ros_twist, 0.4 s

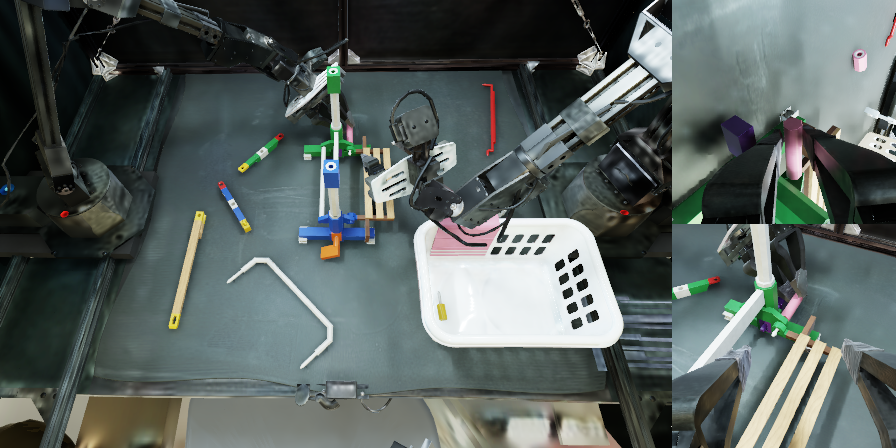R 62 -68 125, 82 44 -37, 48 -88 1, 59. L 194 -8 46, -15 -71 -68, 0 -69 72, 12. Camera -399 -5 674, 50 2 -87, 1 -100 -2

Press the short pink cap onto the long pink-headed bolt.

right_twist: {linear: {x: 0.006, y: -0.004, z: -0.002}, angular: {x: -0.02, y: 0.01, z: -0.01}}
right_gripper: {position: 0.058}
left_twist: {linear: {x: -0.001, y: -0.001, z: 0.001}, angular: {x: 0.00, y: 0.00, z: 0.00}}
left_gripper: {position: 0.008}
